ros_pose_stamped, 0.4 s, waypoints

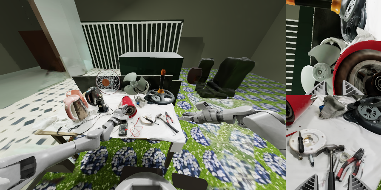R 535 -286 197, 60 47 -65, 61 -79 0, 43. L 689 178 165, 95 -29 -15, -17 -6 -98, 22. Base. Camera 48 25 711, 84 0 -54, 0 -100 0
right_pose: {position: {x: 0.5347, y: -0.2857, z: 0.1969}, orientation: {x: -0.859, y: -0.291, z: -0.398, w: 0.137}}
right_gripper: {position: 0.0435}
left_pose: {position: {x: 0.6887, y: 0.1781, z: 0.1650}, orientation: {x: -0.483, y: 0.584, z: -0.544, w: 0.361}}
left_gripper: {position: 0.0217}
base: {forward: 0.0000, left: 0.0000, turn_left: 0.000}

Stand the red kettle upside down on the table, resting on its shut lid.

right_pose: {position: {x: 0.5347, y: -0.2857, z: 0.1968}, orientation: {x: -0.859, y: -0.292, z: -0.397, w: 0.137}}
right_gripper: {position: 0.0445}
left_pose: {position: {x: 0.7194, y: 0.1691, z: 0.1611}, orientation: {x: -0.483, y: 0.584, z: -0.544, w: 0.361}}
left_gripper: {position: 0.0216}
base: {forward: -0.0001, left: 0.0002, turn_left: 0.000}
